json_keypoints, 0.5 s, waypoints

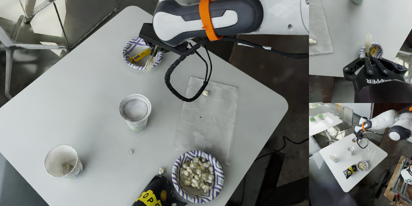R 774 -62 94, 23 13 -97, 94 21 25, 9. Camera 503 401 765, 23 -39 -89, -86 -51 1
{"arm": {"points": [747.1, -77.2, 209.7, 760.7, -65.1, 90.2, 787.8, -59.0, 97.3]}}

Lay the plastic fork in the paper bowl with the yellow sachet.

{"arm": {"points": [800.7, -106.3, 175.3, 822.6, -94.1, 57.5, 841.7, -91.9, 63.0]}}
